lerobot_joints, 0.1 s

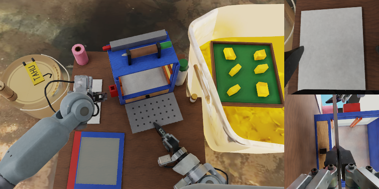R joints -84 67 -2 97 -86 4 23, 365 40 63, 77 64 0, 0 0 100, 5. L joints 48 -35 6 -110 -93 41 -57, 494 307 41, 53 11 -84, 4 -99 -10, 101. Camera 94 79 969, 40 1 -92, 4 -100 0
{"right_j1.pos": -84.2, "right_j2.pos": 67.4, "right_j3.pos": -2.2, "right_j4.pos": 97.1, "right_j5.pos": -86.3, "right_j6.pos": 4.4, "right_j7.pos": 23.4, "right_grip.pos": 4, "left_j1.pos": 47.9, "left_j2.pos": -35.0, "left_j3.pos": 6.0, "left_j4.pos": -109.6, "left_j5.pos": -92.6, "left_j6.pos": 40.5, "left_j7.pos": -57.3, "left_grip.pos": 100}

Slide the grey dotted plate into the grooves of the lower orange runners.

{"right_j1.pos": -83.1, "right_j2.pos": 68.0, "right_j3.pos": -2.2, "right_j4.pos": 96.3, "right_j5.pos": -86.0, "right_j6.pos": 4.5, "right_j7.pos": 22.8, "right_grip.pos": 0, "left_j1.pos": 47.9, "left_j2.pos": -35.0, "left_j3.pos": 6.0, "left_j4.pos": -109.6, "left_j5.pos": -92.6, "left_j6.pos": 40.5, "left_j7.pos": -57.3, "left_grip.pos": 100}
